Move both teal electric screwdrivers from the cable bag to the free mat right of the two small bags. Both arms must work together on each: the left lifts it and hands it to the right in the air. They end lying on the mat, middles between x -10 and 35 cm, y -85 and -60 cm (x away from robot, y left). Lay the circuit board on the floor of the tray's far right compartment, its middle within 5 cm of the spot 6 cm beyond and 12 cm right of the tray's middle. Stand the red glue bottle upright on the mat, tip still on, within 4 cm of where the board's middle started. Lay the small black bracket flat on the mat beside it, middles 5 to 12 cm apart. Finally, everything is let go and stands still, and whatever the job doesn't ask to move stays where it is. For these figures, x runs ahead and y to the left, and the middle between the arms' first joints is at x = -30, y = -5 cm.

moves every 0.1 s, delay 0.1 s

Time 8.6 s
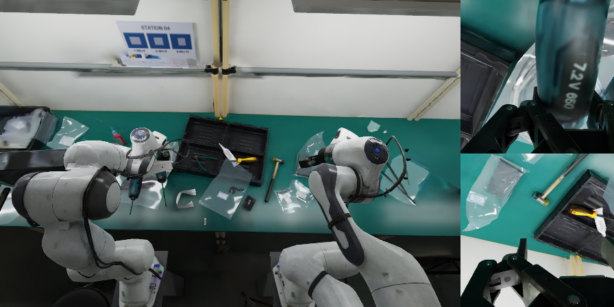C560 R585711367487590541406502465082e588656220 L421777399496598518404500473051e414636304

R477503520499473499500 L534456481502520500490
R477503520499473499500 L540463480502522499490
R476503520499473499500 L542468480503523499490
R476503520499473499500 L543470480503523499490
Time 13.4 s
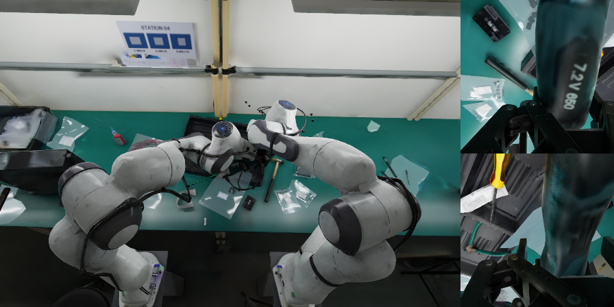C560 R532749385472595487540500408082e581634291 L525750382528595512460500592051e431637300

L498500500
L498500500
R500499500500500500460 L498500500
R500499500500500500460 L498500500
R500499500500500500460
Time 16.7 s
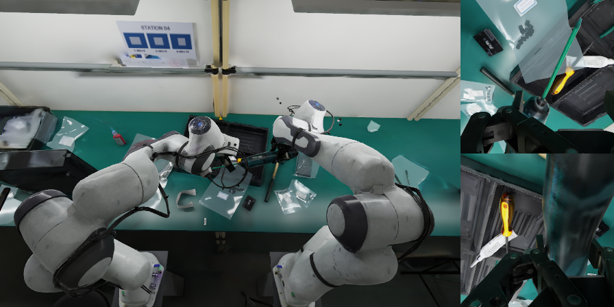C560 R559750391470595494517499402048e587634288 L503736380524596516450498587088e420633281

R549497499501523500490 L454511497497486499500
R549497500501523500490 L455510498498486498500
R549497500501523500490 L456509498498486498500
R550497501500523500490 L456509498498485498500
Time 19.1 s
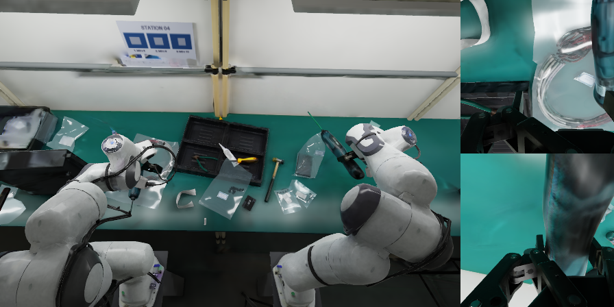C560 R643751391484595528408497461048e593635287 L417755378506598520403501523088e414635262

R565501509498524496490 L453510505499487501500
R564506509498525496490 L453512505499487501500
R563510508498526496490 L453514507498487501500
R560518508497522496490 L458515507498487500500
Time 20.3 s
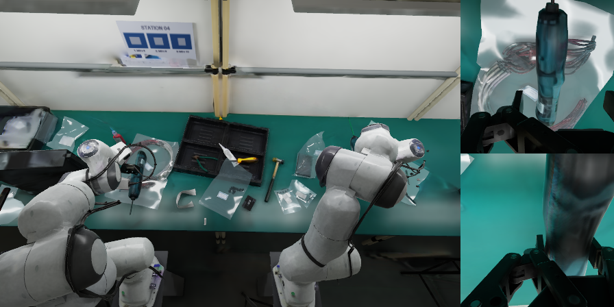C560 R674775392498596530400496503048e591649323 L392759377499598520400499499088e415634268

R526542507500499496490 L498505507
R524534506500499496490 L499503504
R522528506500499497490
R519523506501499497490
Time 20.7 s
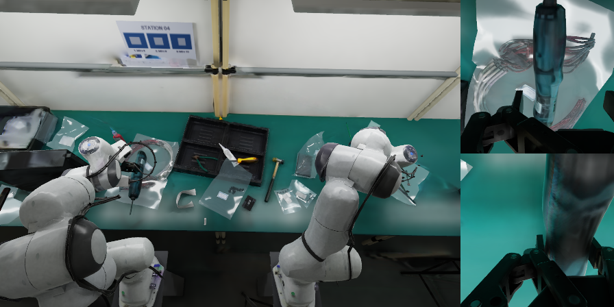C560 R676786392498596529400497503048e594655329 L391761379499598518400499498088e414633271

R517516506501499497490 L503498498
R516515505501500497490 L503497498
R515515504501500497490 L503498498
R515515504501500497490 L502498498
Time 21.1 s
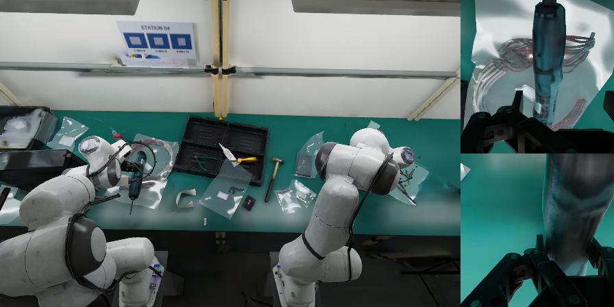C560 R677789393498596529400497503048e595657332 L391761379499598518400499499088e414633272

R515514503500499497490 L502498497
R515514502500499497490 L501498497
R515514502501499497490 L501498497
R515514503501499497490 L501498497
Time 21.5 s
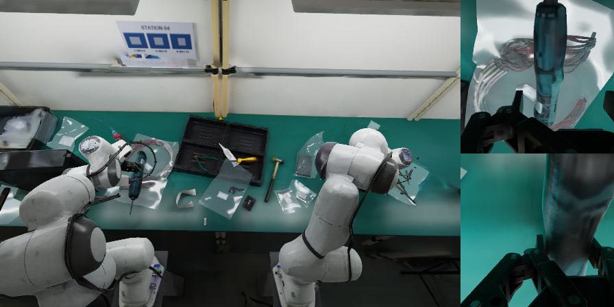C560 R677792393498596529400497503048e596659333 L391761379499598518400499499088e414633272

R514515502 L501498497
R515512502 L501498497
R514510502 L501499497
R514508502
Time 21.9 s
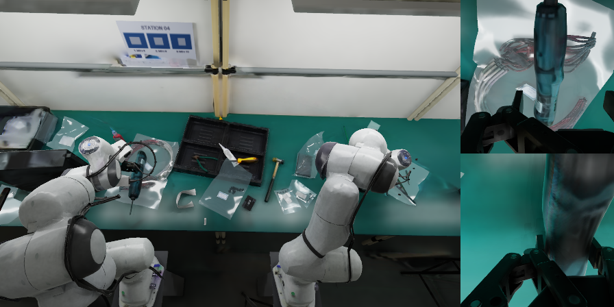C560 R677794393498596529400497503048e596659334 L391761379499598519400499499088e414633271

R514506502
R514506502
R514506502
R512506501
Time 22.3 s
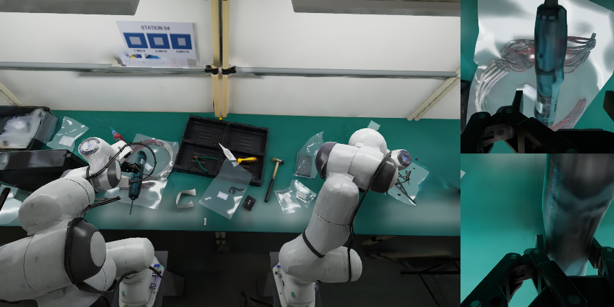C560 R678794394499595530400498503048e597660334 L391760378499598519400499499088e414633270

R509506501
R505504501
R501501501
R499499501
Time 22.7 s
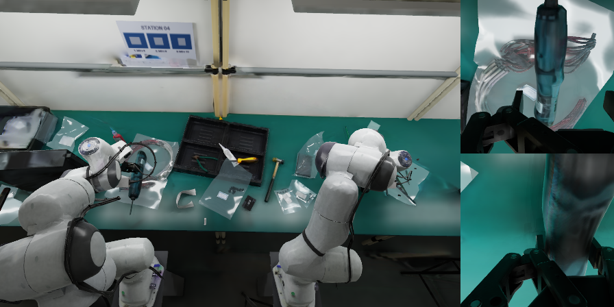C560 R681796394500596529400500502048e598662336 L391760378499598519400499499088e414633270

R498497500
R498497500
R498497499
R498497499
R498497499500500500534 L500509503
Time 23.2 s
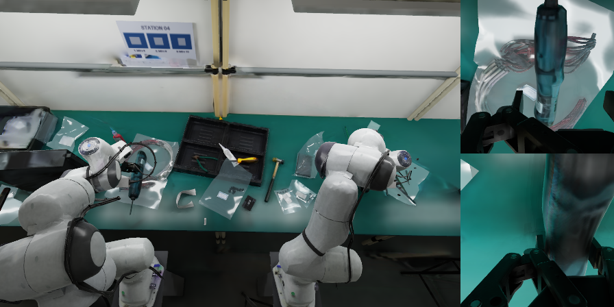C560 R681796394501596529400500502048e598663336 L391760378499598519400499499088e414633270

R498497499500500500534 L500518505
R498497499500500500534 L500528507
R497498499500500501526 L500536508
R496493496499500501513 L500541509
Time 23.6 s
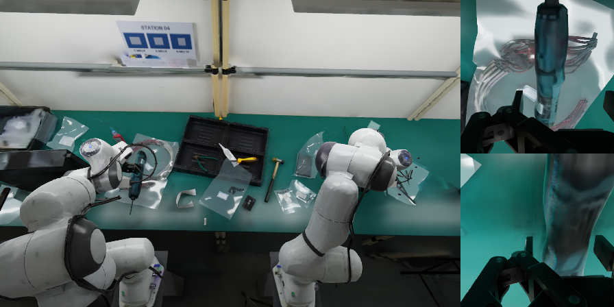C560 R682793396501595531400501502082e598662335 L392764379499598520400499499088e413633274

R496487493 L500543510
R495477492 L500542510
R494469491497500502500 L500542511
R491464492497500502500 L500540511
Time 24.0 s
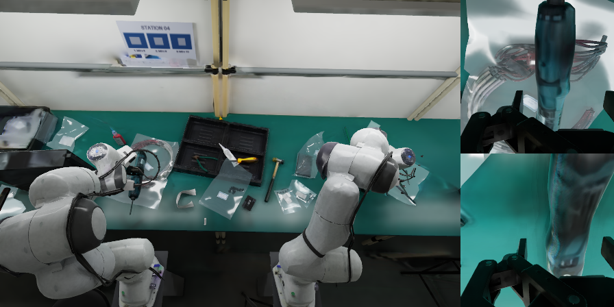C560 R683787396502595532400502502082e597659333 L392774380498598520400499499088e411633286

R489464492497500503500 L499538512
R488475491497500503500 L498530511
R489480490496500503500 L496528511
R490485490496500502500 L495525510
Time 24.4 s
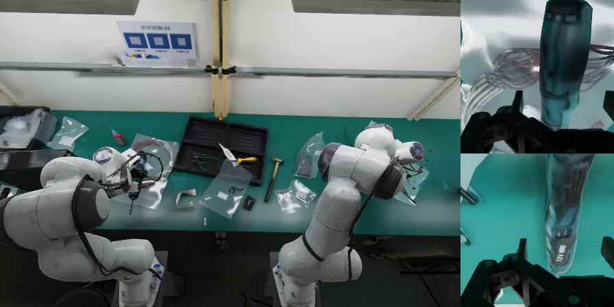C560 R683776396501594534400501502082e595653327 L393782381499598519400500497088e410634296

R491487490495500502500 L495523509
R491489492495500502500 L496522508
R491494492495500502500 L497518507
R492496492496500501500 L498517507
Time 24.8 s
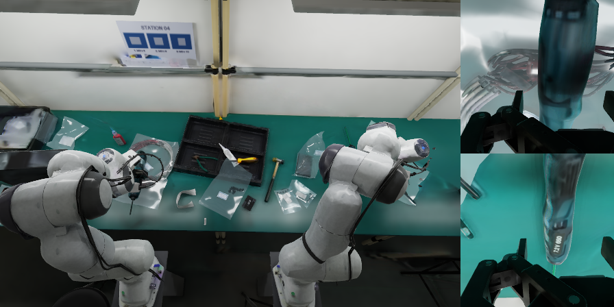C560 R682771396501594533400500502082e594650324 L392786383499598519400500497088e409636302

R493497492496500501500 L499516507
R493496492496500501500 L499517507
R493495492496501501500 L498518506
R493494493496501502500 L497519506
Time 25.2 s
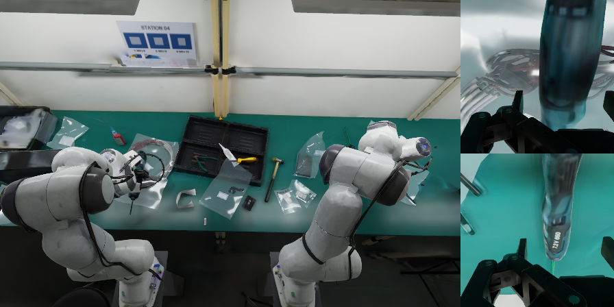C560 R682769396502594533400501502082e594649323 L393789383499598519400500497088e409637306

R493496493496500502500 L496517505
R493499493495500502500 L495514504
R494501492495500501500 L494511504
R494503493495500501500 L494509503
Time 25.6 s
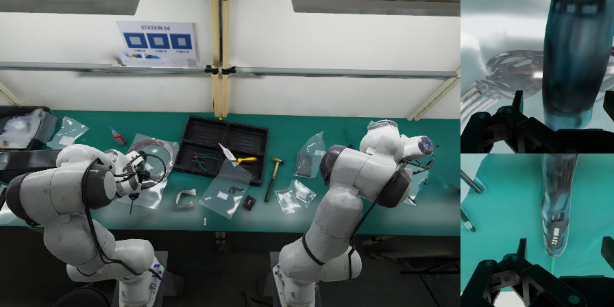C560 R682767396501594533400500502082e593648322 L394791384499598519400500498088e409638309

R494504493496500501500 L494508503
R494504493496500501500 L494508503
R494504493496500501500 L495507502
R494503495496500501500 L497506502
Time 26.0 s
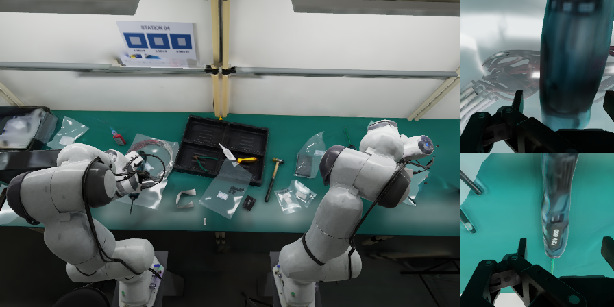C560 R682767395501595532400500502082e593648322 L392792384499598519400500498088e409638310

R496502497 L499504502
R498501499
hold
L500498499
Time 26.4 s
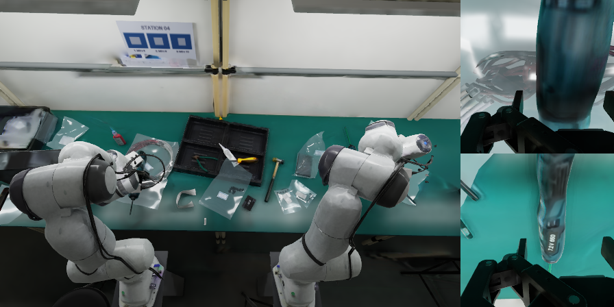C560 R680768394500596529400500502082e592648322 L392793385499598519400499499088e408639312

L500497499
L500498499
L500498499
L500498499
L500498499
L500498499
L500498499
L500498499
L500498499
L500498499
L500498499
L500498499
L500498498
L500498498
L500498498
L500499497
L500500497
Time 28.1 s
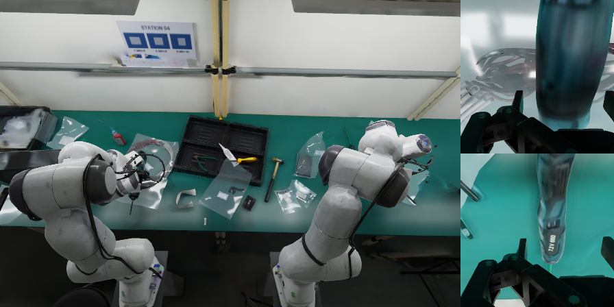C560 R681768394500596529400500502082e592648322 L392793385499598519400499499088e408639312

L500500498
hold
hold
hold
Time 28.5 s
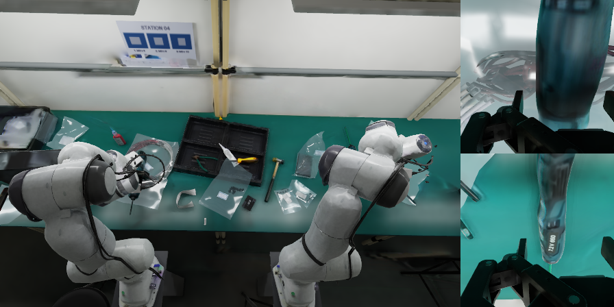C560 R681768394500596529400500502082e592648322 L392793385499598519400499499088e408639312

L500500500500500499460
L500500500500500499460
L501500500500501499460
L502500500500500500460
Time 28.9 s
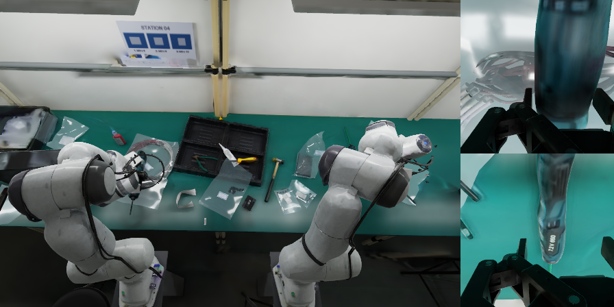C560 R681768394500596529400500502082e592648322 L392793385500598519400500499063e408639311

L499501500500500500460
L499501501500500500460
R489496500500495500500 L499489501500500500460
R477493501500490500500 L499478501
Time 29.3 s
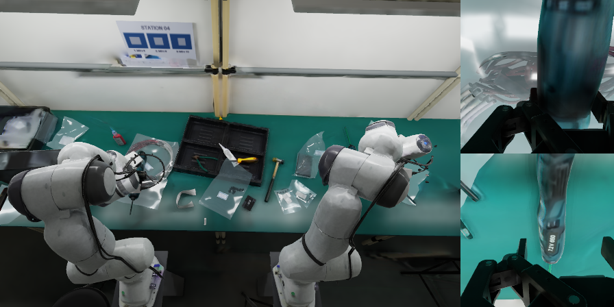C560 R680768394500596529400500502082e592648321 L392793384500598519400500499058e408638310

R464488501501485500500 L499464501
R452484501502482501500 L501451503
R444481499503480501500 L508443504
R440481497503479502500 L513440503
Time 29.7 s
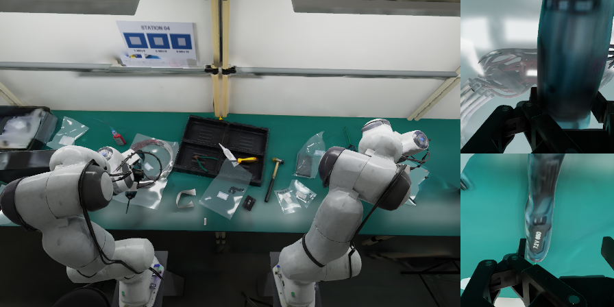C560 R674766395498596527401501489082e591646318 L390787384500599517400500500058e409637304

R439481496503479502500 L521443501503501500490
R440482495503479502500 L527448500503504500490
R440483495503479502500 L536457500503508500490
R440483495503479502500 L542464501503510500490
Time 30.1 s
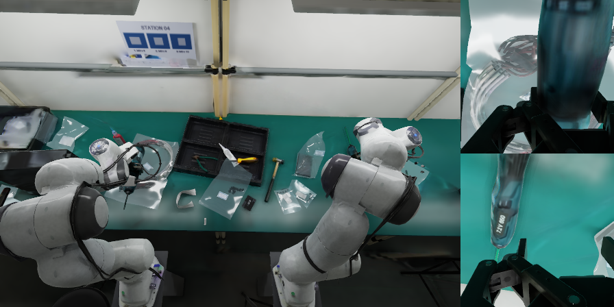C560 R658760395491596526406500467082e589640307 L396771384502598518400501504058e411633288

R441484495502479502500 L547471502503512500490
R441484496502478502500 L549476503503513500490
R441484496503478502500 L549479503504513500490
R441485496503478502500 L549480504504513500490
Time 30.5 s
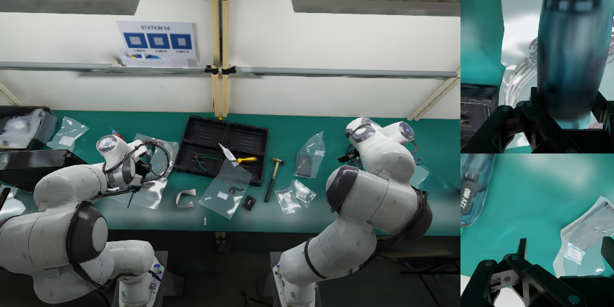C560 R643755395486596523415500448082e589636297 L409766384504598518401501516058e413633280

R441485496503479502500 L550480504504513499490
R441485495502479502500 L550479504503514499490
R442485495502479502500 L551478504503514498490
R442485495502478502500 L552477505503513498490
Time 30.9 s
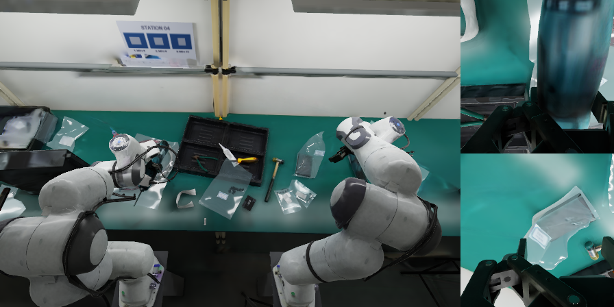C560 R629751394481596520427499432082e589635289 L422764383506598518405501530058e413633277

R443486496502478502500 L552476506504513497490
R443486495502478502500 L553475507503513497490
R443487495502479502500 L553476508503513497490
R443487495502479503500 L554476508503513498490
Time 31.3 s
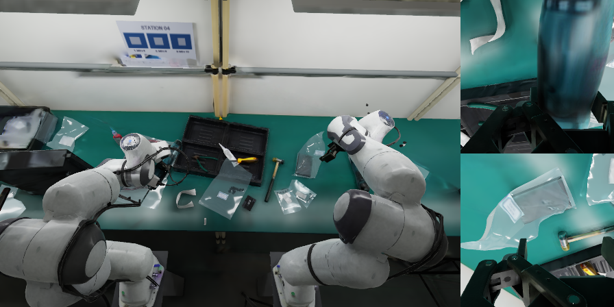C560 R616747394477596516440499420082e589634284 L433761383510598519409501541058e414633276

R443487495502478503500 L555476508503512498490
R444487495502478502500 L555477507503512497490
R445487495501478502500 L556478506502512497490
R445487494501478502500 L555479505502512497490
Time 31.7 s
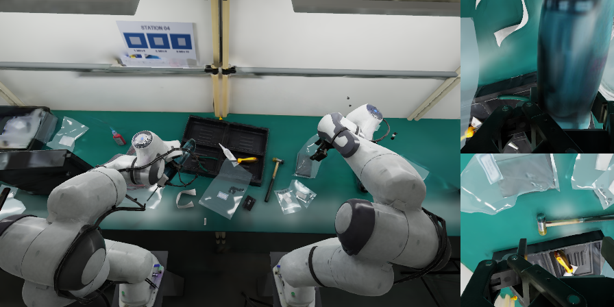C560 R600742394474596511460499408082e589634280 L448757383513597519415501553058e414633275

R445487495501478502500 L556480505502512497490
R446486496501478502500 L557482505502513497490
R447485497501478502500 L558484504502513497490
R448485498501478501500 L558486504501513498490
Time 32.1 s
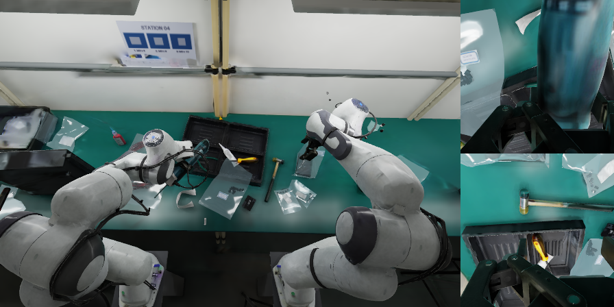C560 R587738392471596506478499403082e588633278 L460754382516597519422501562058e414633275

R449485498501479501500 L559488504501514498490
R449485498500479501500 L560490503501514497490
R449485498500478501500 L561492502501515497490
R449485498500478501500 L561493501500515497490
